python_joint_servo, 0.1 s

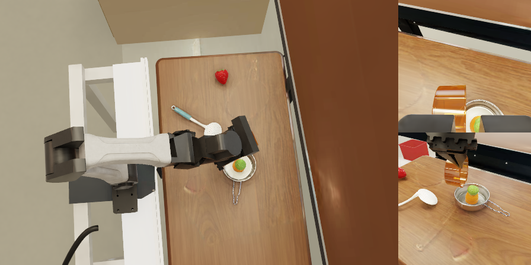R joints 2 69 43 -21 -9 -10, 307 32 119, 67 19 -72, 27 -96 0, 1. Camera 200 -189 1298, 2 23 -97, 100 -8 0
arm.servo_j([0.036, 1.209, 0.759, -0.367, -0.163, -0.167])
arm.gripper.move(0.001)

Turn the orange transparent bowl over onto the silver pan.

arm.servo_j([-0.219, 1.355, 0.792, -0.393, -0.633, -0.065])
arm.gripper.move(0.000)
